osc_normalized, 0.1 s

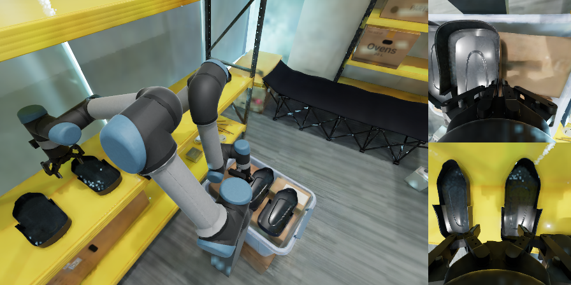R -259 403 153, -7 0 -100, 100 4 -7, 85. L 273 -189 -148, 0 -17 -99, 5 98 -17, 9. Camera -351 -385 848, 58 38 -72, 54 -84 0

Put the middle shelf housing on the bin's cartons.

[0.000, 0.000, 0.000, 0.000, 0.000, 0.000, -1.00, 0.004, 0.001, 0.001, 0.000, 0.000, 0.000, 1.00]
